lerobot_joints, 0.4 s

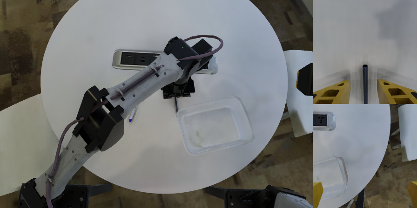R joints -13 77 97 -85 -7 -11, 269 -353 306, 45 2 -89, 0 -100 -2, 94. L joints -47 152 141 -81 1 -54, 339 -55 19, -2 2 -100, 12 -99 -2, 29. Camera 71 -8 725, 31 2 -95, 3 -100 -1
{"right_j1.pos": -13.3, "right_j2.pos": 76.8, "right_j3.pos": 97.2, "right_j4.pos": -84.7, "right_j5.pos": -6.5, "right_j6.pos": -11.3, "right_grip.pos": 100, "left_j1.pos": -47.1, "left_j2.pos": 151.7, "left_j3.pos": 141.3, "left_j4.pos": -81.1, "left_j5.pos": 0.6, "left_j6.pos": -54.0, "left_grip.pos": 31}

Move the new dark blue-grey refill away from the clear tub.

{"right_j1.pos": -13.3, "right_j2.pos": 76.8, "right_j3.pos": 97.2, "right_j4.pos": -84.7, "right_j5.pos": -6.5, "right_j6.pos": -11.3, "right_grip.pos": 100, "left_j1.pos": -47.2, "left_j2.pos": 152.4, "left_j3.pos": 140.4, "left_j4.pos": -79.8, "left_j5.pos": 0.3, "left_j6.pos": -54.1, "left_grip.pos": 28}
